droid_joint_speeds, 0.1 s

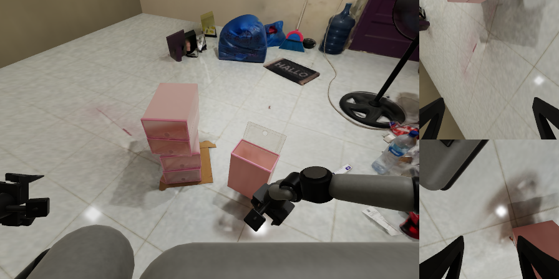R joints -33 53 -75 -113 -41 14 -60, 342 -111 419, -6 7 -100, 73 68 0, 53. L joints 42 61 50 -90 -30 -45 -27, 370 557 514, 74 -9 -67, -66 7 -75, 89. Torso joints 320. Base. Camera 65 60 1047, 69 0 -72, 0 -100 -1

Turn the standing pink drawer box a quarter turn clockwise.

[0.00, 0.00, 0.00, 0.00, 0.00, 0.00, 0.00, 0.40, 0.00, 0.00, 0.00, 0.00, 0.00, 0.00, 0.00, 0.00, 0.000, 0.045, -0.022, 0.00]
